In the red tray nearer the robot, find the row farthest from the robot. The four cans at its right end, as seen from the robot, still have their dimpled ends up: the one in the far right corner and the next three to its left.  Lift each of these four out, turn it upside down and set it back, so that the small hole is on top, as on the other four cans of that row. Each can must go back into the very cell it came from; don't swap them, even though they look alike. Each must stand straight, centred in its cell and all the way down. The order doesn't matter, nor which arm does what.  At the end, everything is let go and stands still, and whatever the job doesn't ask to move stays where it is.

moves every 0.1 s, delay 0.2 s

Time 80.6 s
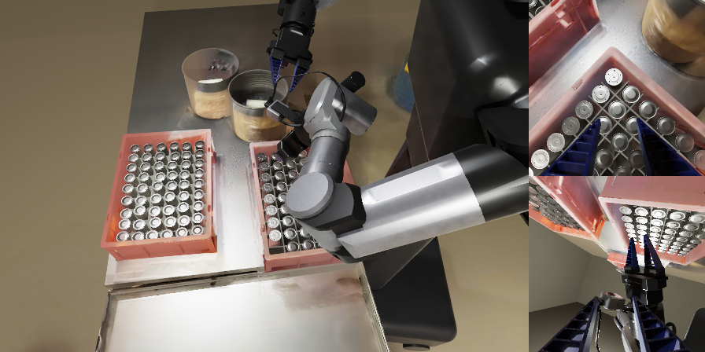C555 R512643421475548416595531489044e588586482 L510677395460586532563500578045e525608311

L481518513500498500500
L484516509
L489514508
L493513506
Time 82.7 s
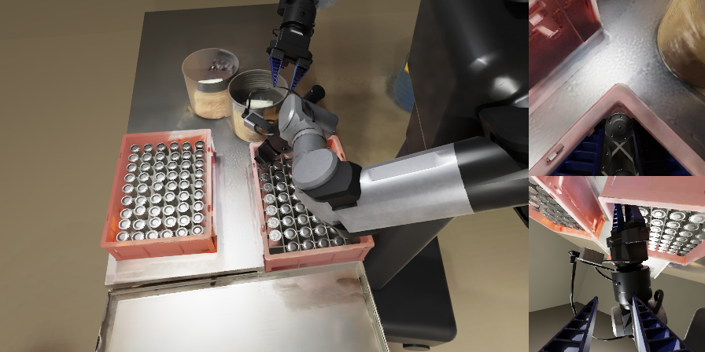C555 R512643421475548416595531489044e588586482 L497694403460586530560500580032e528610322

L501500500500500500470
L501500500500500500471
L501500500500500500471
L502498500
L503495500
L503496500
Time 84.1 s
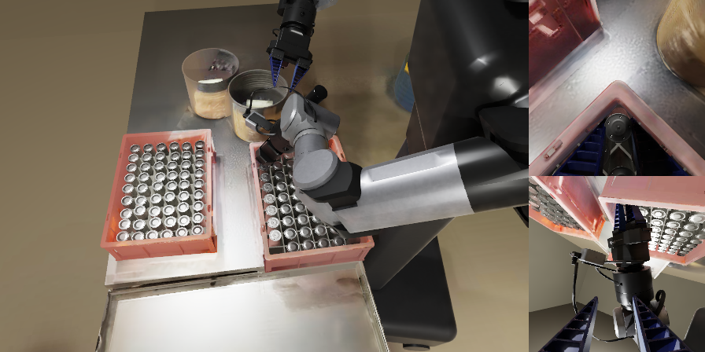C555 R512643421475548416595531489044e588586482 L498694403459586530560500580030e527610321

hold
hold
L501500500500500499514
L500500500500500499505
hold
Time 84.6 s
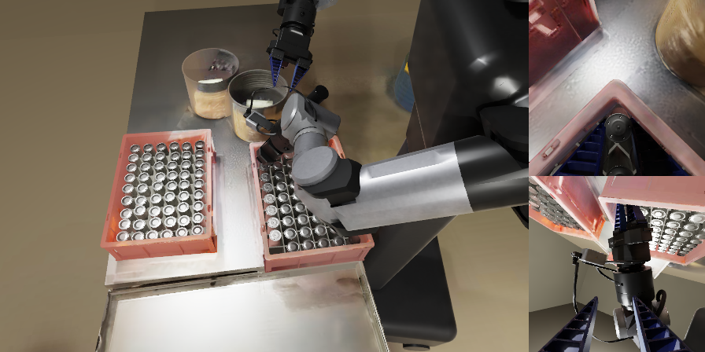C555 R512643421475548416595531489044e588586482 L498694403460587530560500580034e527609322

hold
hold
hold
hold
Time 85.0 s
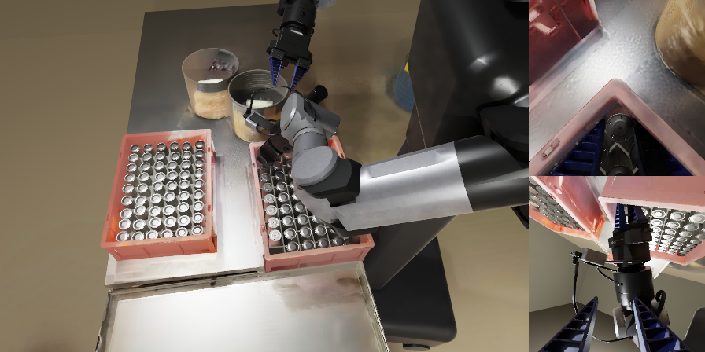C555 R512643421475548416595531489044e588586482 L498694403460587530560500580035e527609321

L501498500
L502496499
L505490497
L506486495
L508482495
L510480494
L513477492
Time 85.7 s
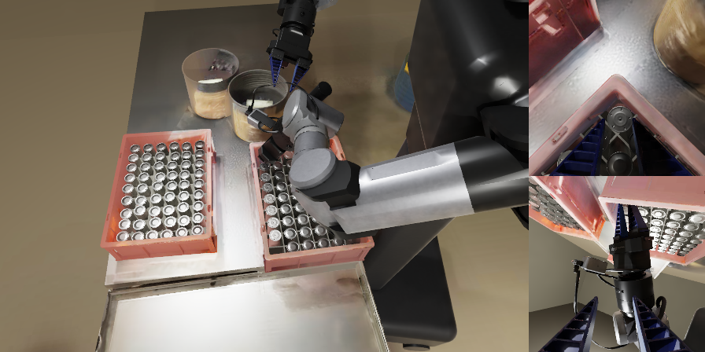C555 R512643421475548416595531489044e588586482 L500689401460587530560500580035e525607319

L516476491
L520477489500500500512
L524479488500500500512
L524481488501501500517
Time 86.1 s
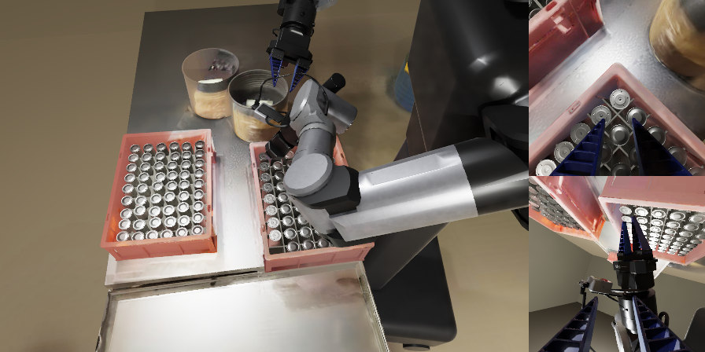C555 R512643421475548416595531489044e588586482 L506680397460587529559500581039e523605315

L523483488501501501511
L517488490500500500510
L513493494500501500505
L505497496
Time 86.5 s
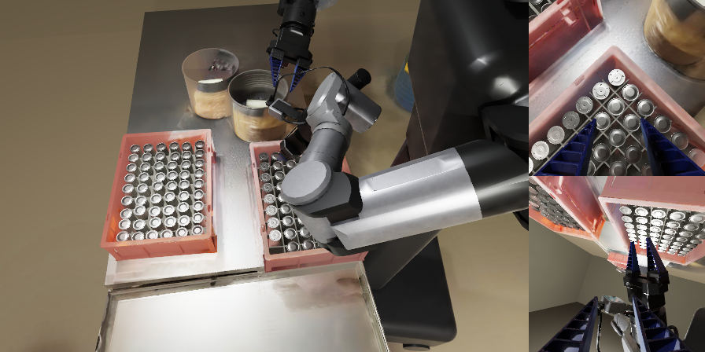C555 R512643421475548416595531489044e588586482 L515673392460586530560500580057e522605311

L502499498
L500501498
hold
hold
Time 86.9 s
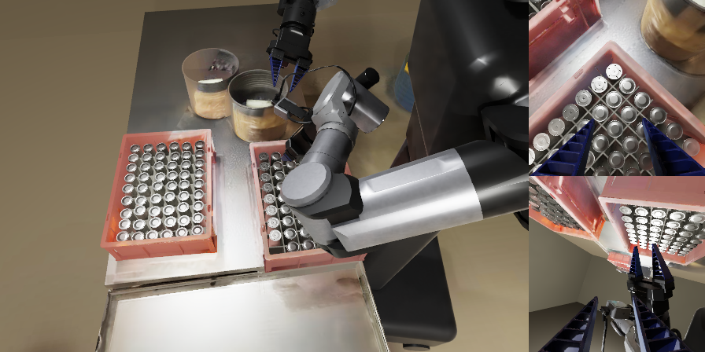C555 R512643421475548416595531489044e588586482 L516672391460586530560500580059e522604311

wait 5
L497503502500500500485
L494506504500501500485
L486513509500502500491
L481518512500503500500
L478521513499503500500
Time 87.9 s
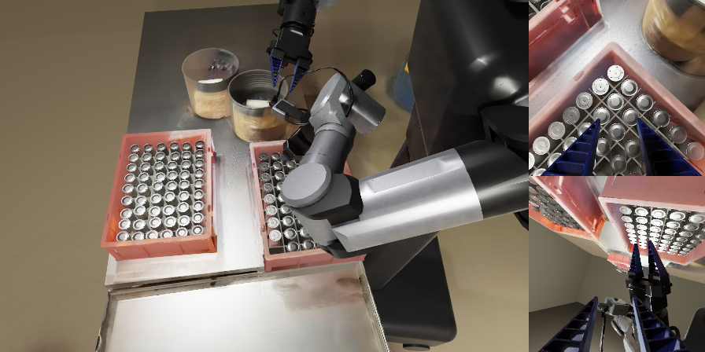C555 R512643421475548416595531489044e588586482 L512676394460586531562500579045e522605312

L477522514499503499500
L480520512
L482518509500501500500
L492511506
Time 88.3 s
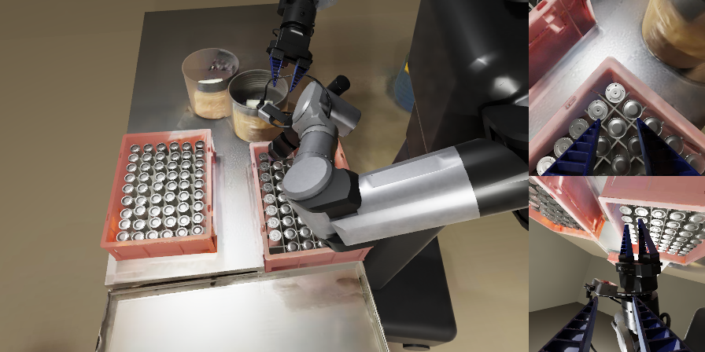C555 R512643421475548416595531489044e588586482 L504683398462587532564500577045e523605314

L495510504
L497511506
L498508503
L497508503
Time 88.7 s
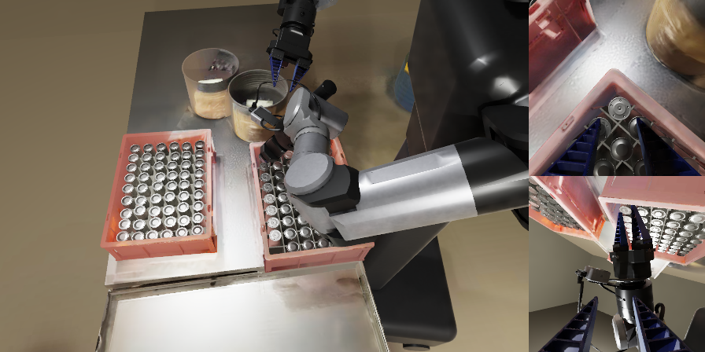C555 R512643421475548416595531489044e588586482 L501688400462587532565500576045e524606317

L497508505
L497509504
L499505503
L499504502500500500490
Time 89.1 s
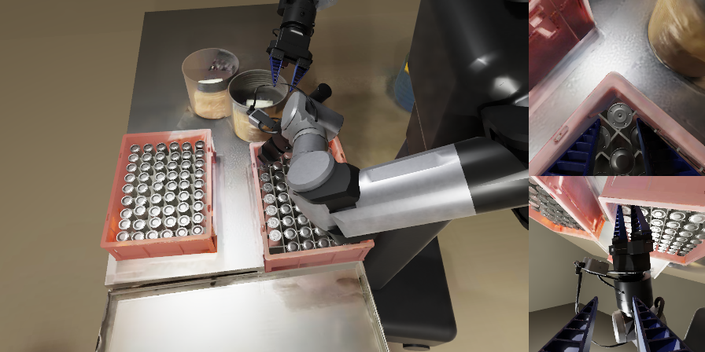C555 R512643421475548416595531489044e588586482 L500691401462587532565500576045e525607318

L499504503500500500490
L499505503500500500494
L499504503
L499504503
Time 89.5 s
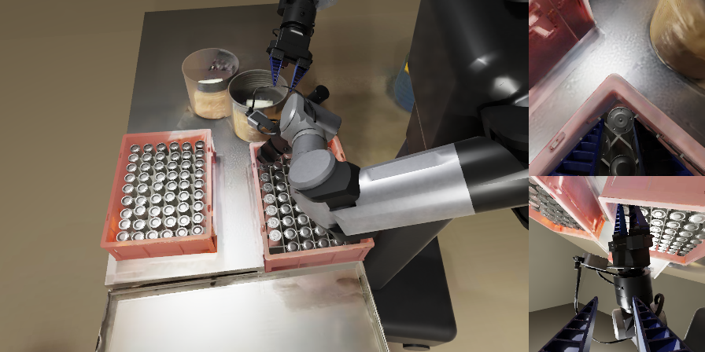C555 R512643421475548416595531489044e588586482 L499693402462587532565500576036e526608319

L499504503
L500503503
L500501502
hold
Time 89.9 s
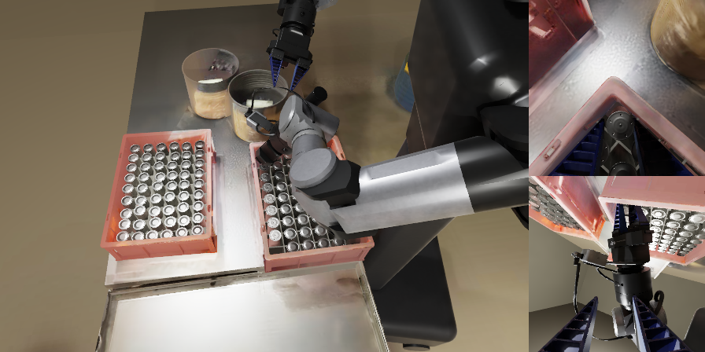C555 R512643421475548416595531489044e588586482 L499694402462587532565500576036e526608320

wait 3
L501500502
L502500502
L501500501500500500464
L500500500500500500464
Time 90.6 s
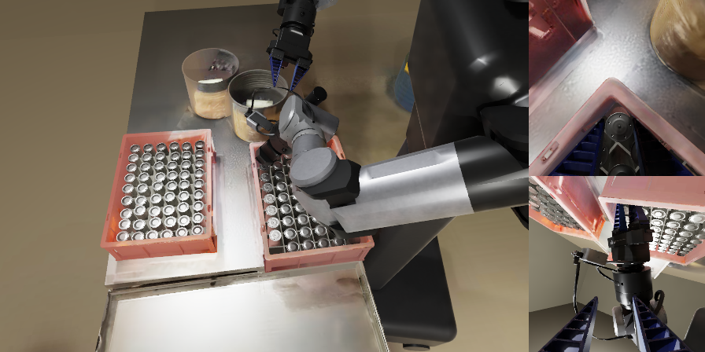C555 R512643421475548416595531489044e588586482 L499694403462587532565500576036e526608321

L500500500500500500471
L500500500500500500471
L500500500500500500471
L500498500
L500495500
L499496500
L496497499
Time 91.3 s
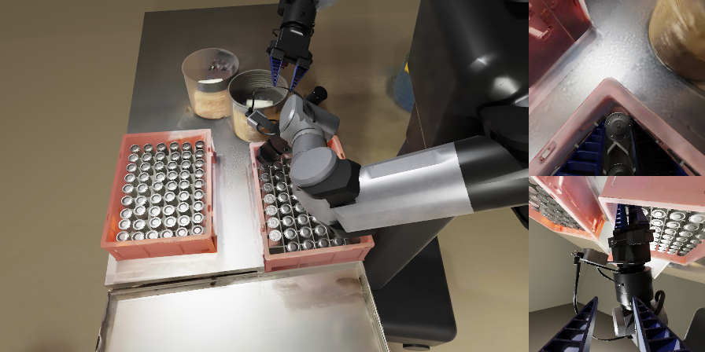C555 R512643421475548416595531489044e588586482 L499693403462587532565500576029e526608321

L497500499
L497501500
L499502500
L500503500
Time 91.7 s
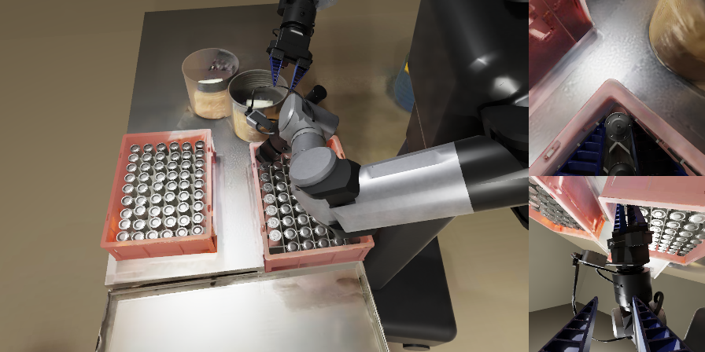C555 R512643421475548416595531489044e588586482 L498693403462587532565500576029e526608321

hold
hold
hold
hold
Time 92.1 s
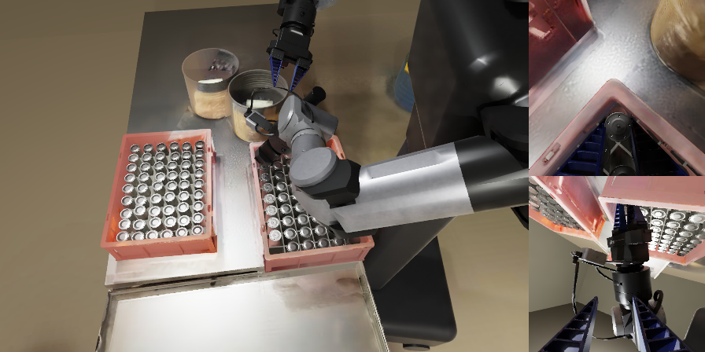C555 R512643421475548416595531489044e588586482 L498694403462587532565500576029e526608321

L500500501500500500514
L500500500500500500509
L500500500500500500507
hold
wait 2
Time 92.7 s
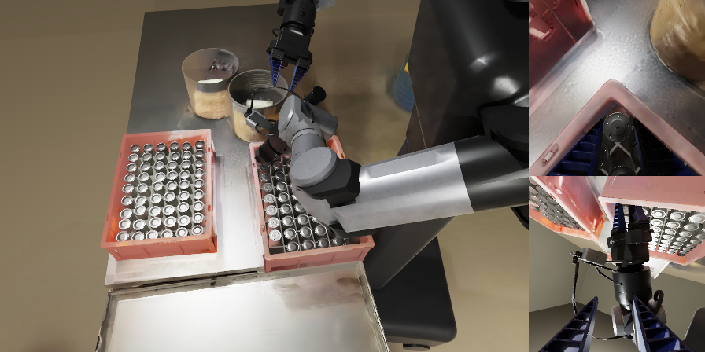C555 R512643421475548416595531489044e588586482 L498694403462587532565500576038e526608320

L501498499
L501496498
L503491496
L504487495
L507480494501500500506
L508477492501500500506
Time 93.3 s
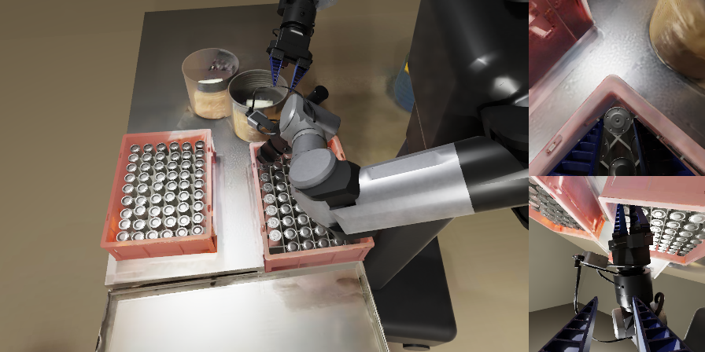C555 R512643421475548416595531489044e588586482 L500691402462587532565500576038e525607318

L512474491500500500507
L515474490
L519476489501500500508
L522478487501500500506
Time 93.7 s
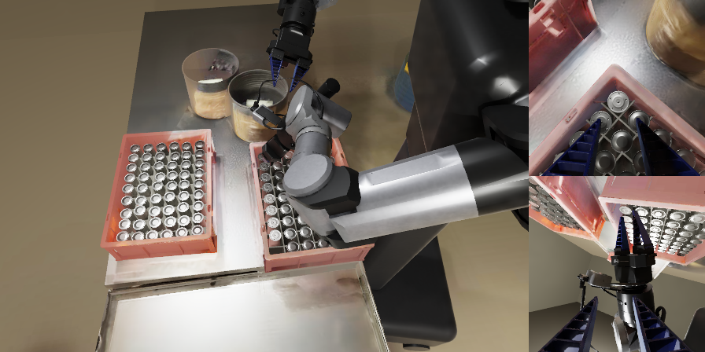C555 R512643421475548416595531489044e588586482 L505682398462587532565500576046e522605314

L523481487500501500509
L521483488500501500506
L515488491501500500506
L510492494
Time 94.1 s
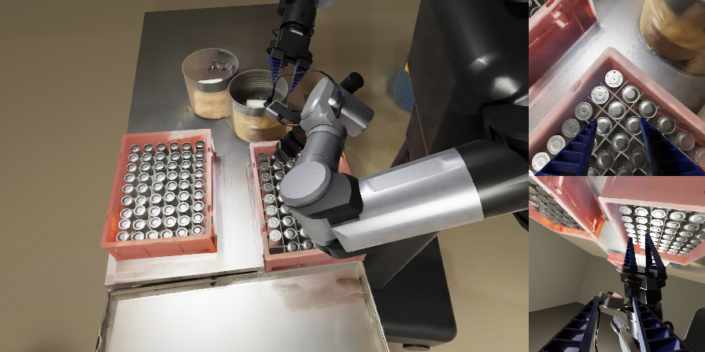C555 R512643421475548416595531489044e588586482 L514674392462587532565500576057e521603310

L504496496
L501498498
hold
hold
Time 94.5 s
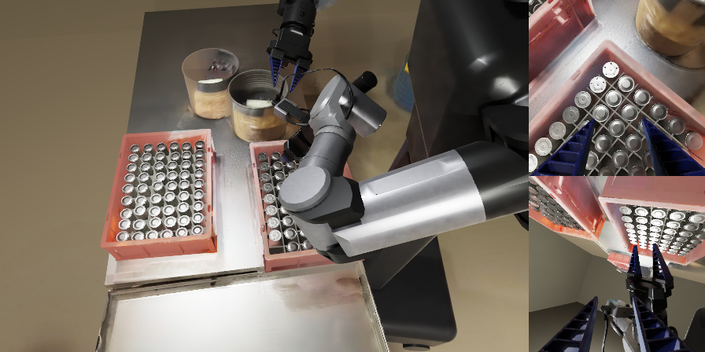C555 R512643421475548416595531489044e588586482 L516672391462587533565499576059e521603308

hold
hold
hold
hold
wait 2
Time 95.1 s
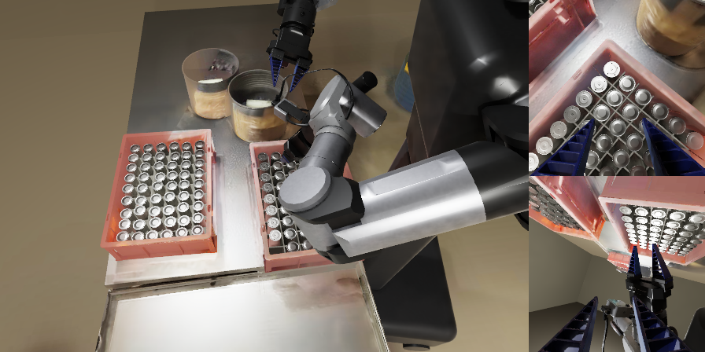C555 R512643421475548416595531489044e588586482 L516672391462587533565500576059e521603308

hold
hold
hold
hold
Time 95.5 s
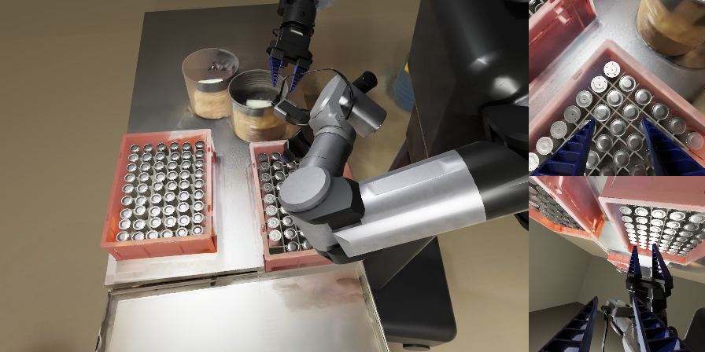C555 R512643421475548416595531489044e588586482 L516672391462587533565500576059e521603308

hold
hold
hold
hold
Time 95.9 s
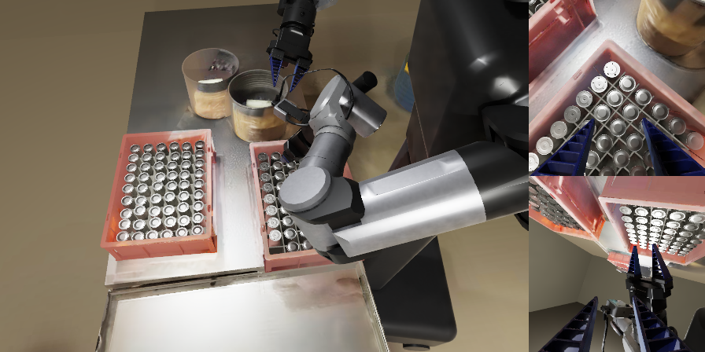C555 R512643421475548416595531489044e588586482 L516672391462587533565500576059e521603308

hold
hold
hold
hold
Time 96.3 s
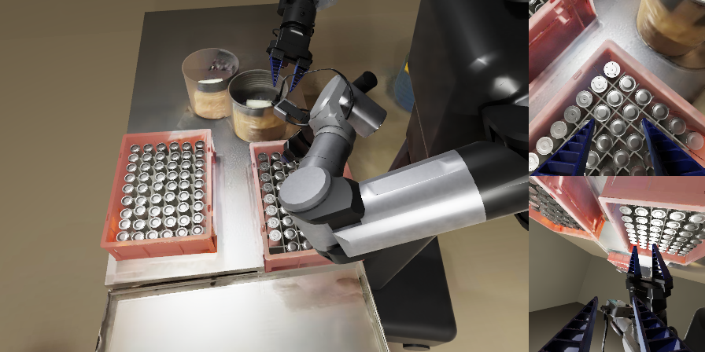C555 R512643421475548416595531489044e588586482 L516672391462587533565500576059e521603308

done
